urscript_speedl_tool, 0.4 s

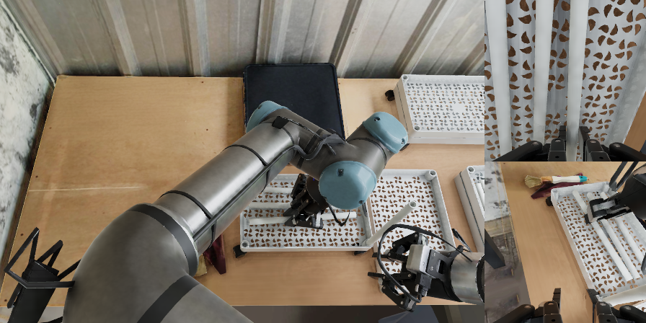R 276 749 164, -44 86 27, 34 -13 93, 32. L 124 821 286, -42 88 -19, 9 -17 -98, 18. Camera 878, 2 89 46, 100 -2 0

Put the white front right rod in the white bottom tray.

speedl(in_tool([-0.016, 0.037, -0.029, 0.04, 0.33, 0.11]), a=5) # right
rq_move(128) # right
speedl(in_tool([-0.016, 0.013, -0.038, 0.00, 0.05, -0.01]), a=5) # left
rq_move(177) # left
